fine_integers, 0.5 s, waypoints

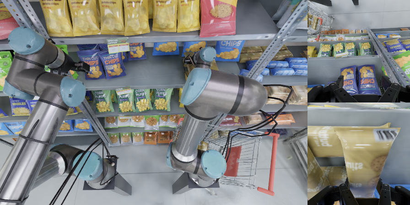R 657 -276 78, 62 3 -78, -4 100 0, 60. L 366 331 309, 45 -2 -89, 2 100 -1, 88. Camera -160 -4 877, 53 -1 -85, -2 -100 1
65741,-27622,7774,-518,24655,183,5980,36617,33078,30896,296,26692,-182,8758

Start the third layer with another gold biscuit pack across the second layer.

60864,-27637,10121,-1212,24663,437,7043,36619,33082,30898,295,26691,-180,8760
